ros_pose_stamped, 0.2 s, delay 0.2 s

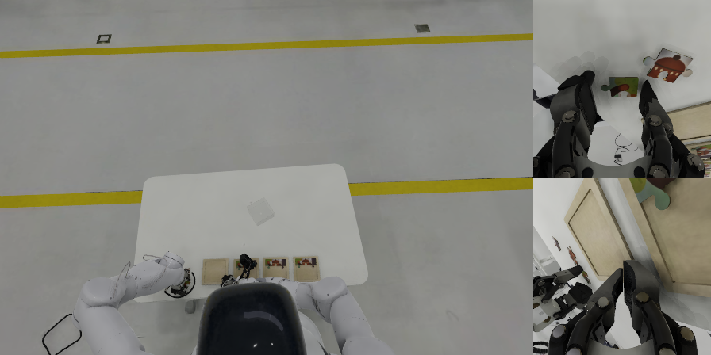R 363 144 12, 41 54 -73, -44 -58 -68, 0. L 356 311 12, -2 0 -100, 89 -46 -2, 44. Camera 27 -28 1445, 50 -2 -87, -7 -100 -1
right_pose: {position: {x: 0.3630, y: 0.1444, z: 0.0124}, orientation: {x: -0.882, y: 0.295, z: -0.119, w: 0.349}}
right_gripper: {position: 0.0000}
left_pose: {position: {x: 0.3561, y: 0.3106, z: 0.0119}, orientation: {x: -0.854, y: -0.520, z: 0.006, w: 0.006}}
left_gripper: {position: 0.0437}

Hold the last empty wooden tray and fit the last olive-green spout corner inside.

right_pose: {position: {x: 0.3629, y: 0.1443, z: 0.0125}, orientation: {x: -0.882, y: 0.294, z: -0.119, w: 0.348}}
left_pose: {position: {x: 0.3560, y: 0.3104, z: 0.0127}, orientation: {x: -0.853, y: -0.522, z: 0.003, w: 0.006}}
left_gripper: {position: 0.0287}
